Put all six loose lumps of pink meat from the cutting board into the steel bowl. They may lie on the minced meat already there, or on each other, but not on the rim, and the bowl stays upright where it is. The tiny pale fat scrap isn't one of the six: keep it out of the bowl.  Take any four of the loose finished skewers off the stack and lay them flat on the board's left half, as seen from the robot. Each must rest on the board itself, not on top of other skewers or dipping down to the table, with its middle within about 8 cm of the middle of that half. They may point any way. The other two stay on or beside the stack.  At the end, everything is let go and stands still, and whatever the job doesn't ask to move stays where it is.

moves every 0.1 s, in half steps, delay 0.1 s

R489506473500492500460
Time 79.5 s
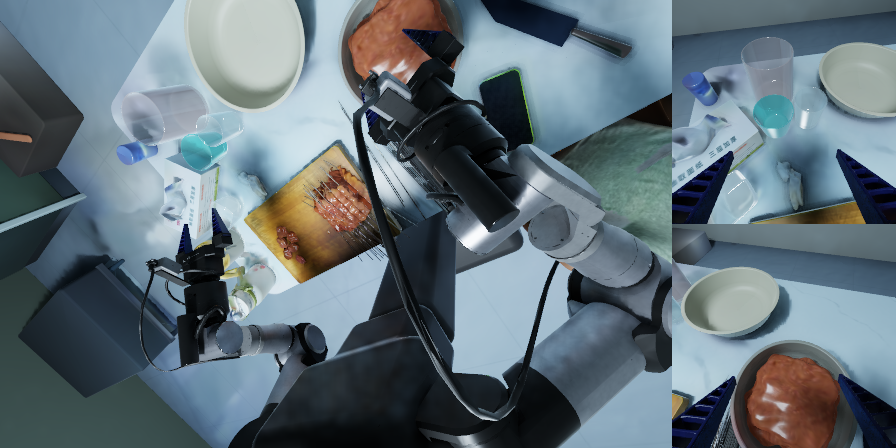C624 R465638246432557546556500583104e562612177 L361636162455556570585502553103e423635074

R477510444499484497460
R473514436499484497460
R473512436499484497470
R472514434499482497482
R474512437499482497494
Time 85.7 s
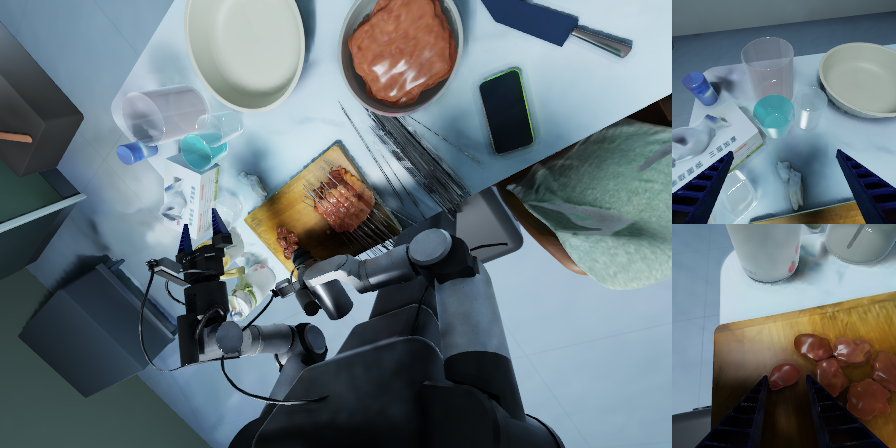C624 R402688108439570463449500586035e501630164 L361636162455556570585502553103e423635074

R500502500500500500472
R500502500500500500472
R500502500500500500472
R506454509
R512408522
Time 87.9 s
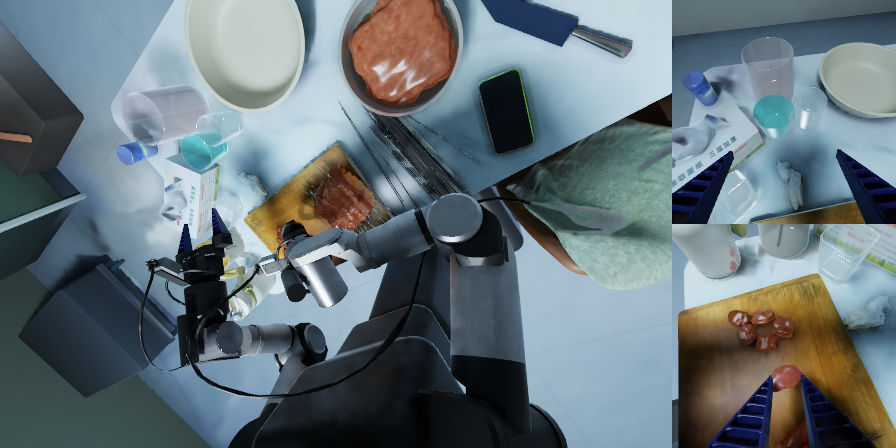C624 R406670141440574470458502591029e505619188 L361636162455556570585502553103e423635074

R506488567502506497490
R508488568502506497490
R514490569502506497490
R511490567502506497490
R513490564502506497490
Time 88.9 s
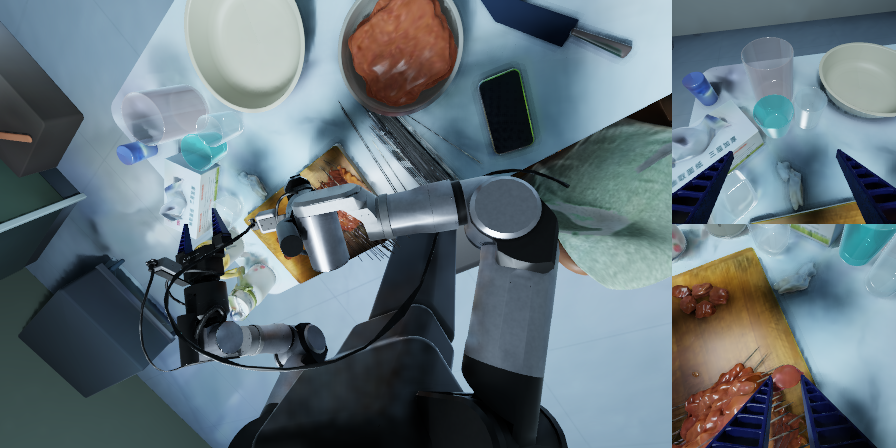C624 R413665173442579478467503594029e514610200 L361636162455556570585502553103e423635074

R524498561501506498490
R526498565502506497490
R526500563501508496490
R528500562501506496490
R533500565502506497490
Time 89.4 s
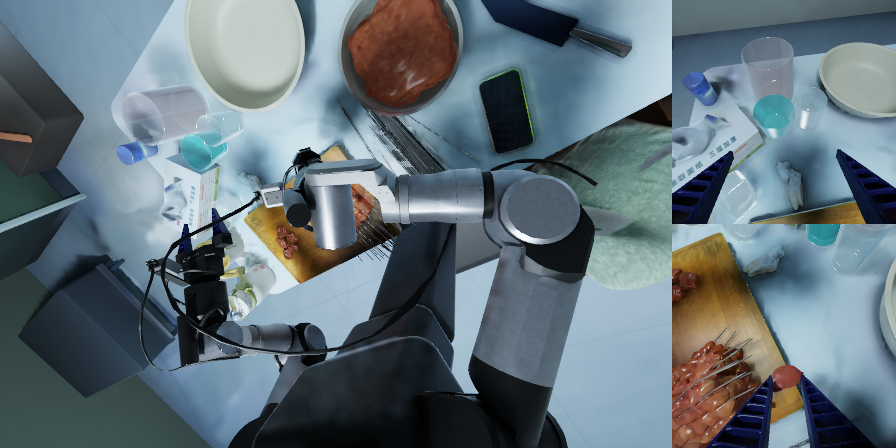C624 R420664190444581482473502596029e522605204 L361636162455556570585502553103e423635074

R531500561502508497490e525494502
R532502557501508496490e524496499
R537502560501508496490
R535504559502506497490
R535504559501506496490
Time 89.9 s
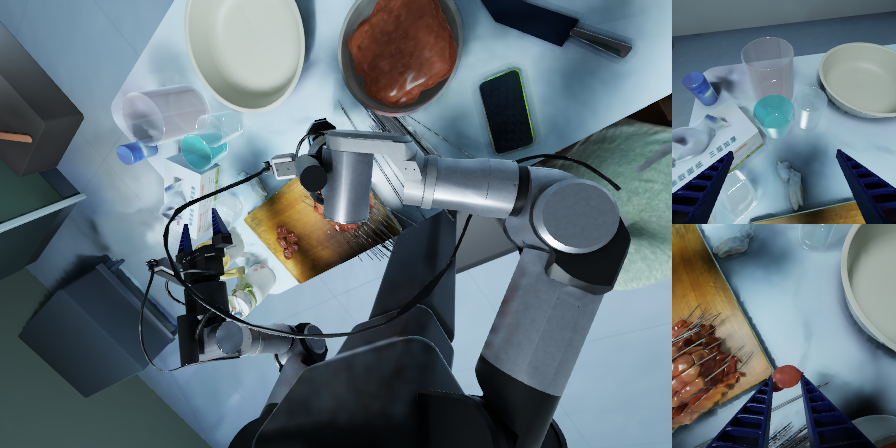C624 R429664206446583487479502598029e528601206 L361636162455556570585502553103e423635074

R536502562501508496490
R534502561502508497490
R536504558501506496490
R538504561501508496490
R537502560502508497490
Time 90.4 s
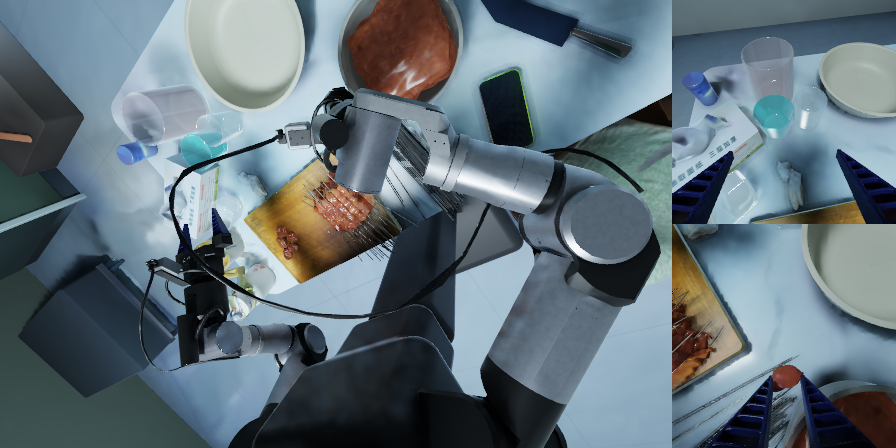C624 R438665221448585490484502599029e533598207 L361636162455556570585502553103e423635074

R536504558502506497490
R536504562501508496490
R535502559501508496490
R535502559501506496490
R537504563501508496490
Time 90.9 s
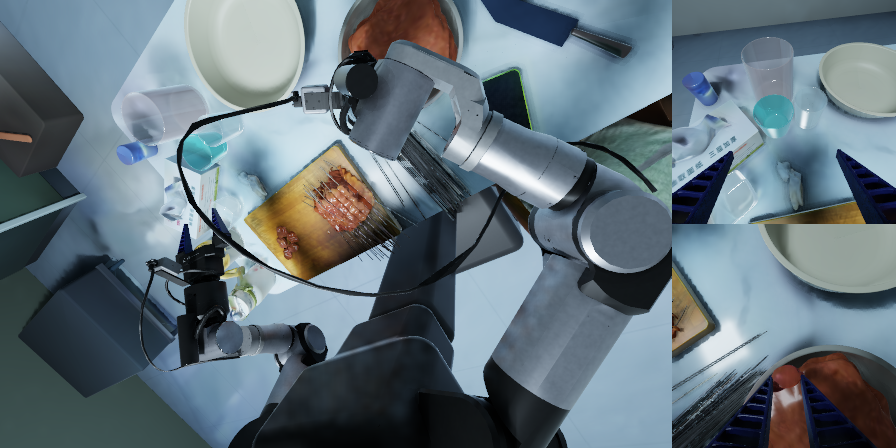C624 R446665235450586494490501599029e535595208 L361636162455556570585502553103e423635074

R535504559502508497490
R533514555502506497490
R533526555499506497490
R530528549499506497490
R517516528
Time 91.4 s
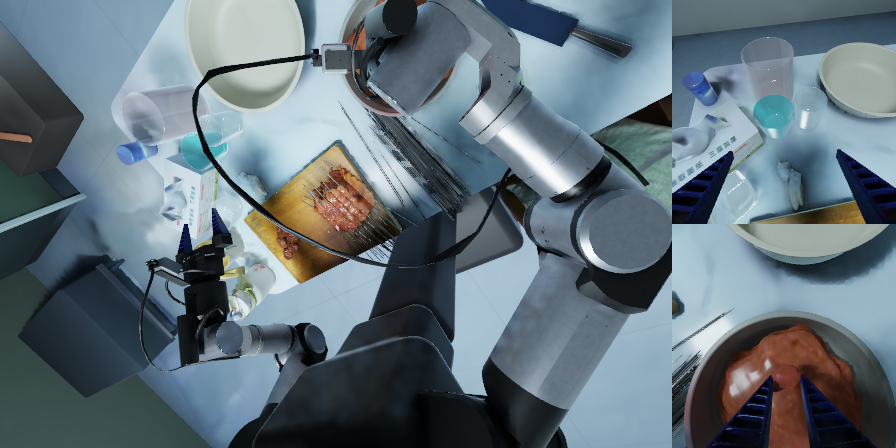C624 R455669250452588497495500600029e533594208 L361636162455556570585502553103e423635074

R509518518
R508524517
R512526518
R507520514
R507516512
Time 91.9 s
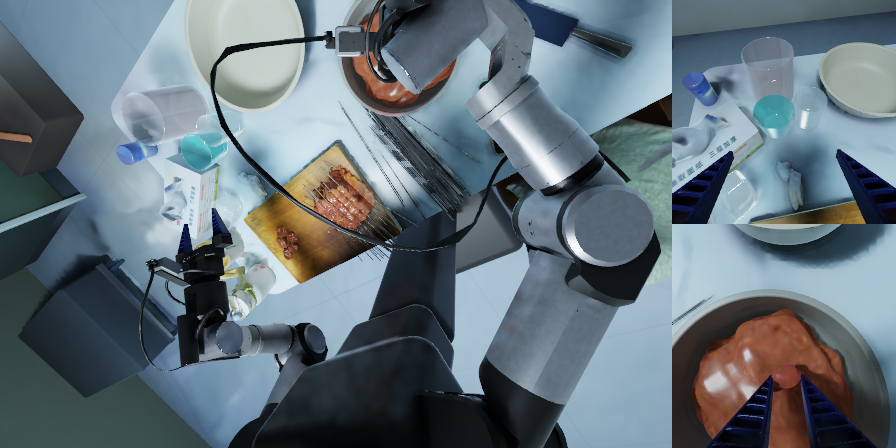C624 R458675255453588498496500600029e530596208 L361636162455556570585502553103e423635074

R503512509
R503512509
R502510508
R504510508
R502506504
